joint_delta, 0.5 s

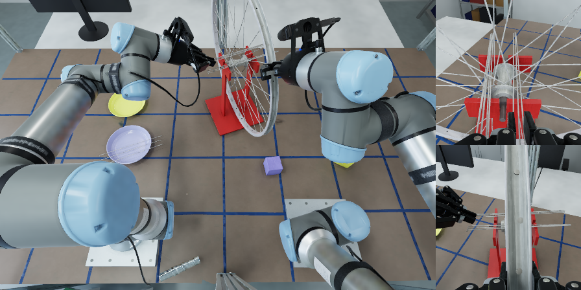R joints 106 -126 118 -135 -87 -3, 358 -116 491, 72 26 -64, 35 -94 0, 24. L joints -88 -83 -116 -43 39 56, 502 52 374, 30 -77 -56, -93 -37 0, 13. Camera -114 24 942, 46 0 -89, 0 -100 0

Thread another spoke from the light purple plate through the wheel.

R500500500500500500476 L500506508486500500501
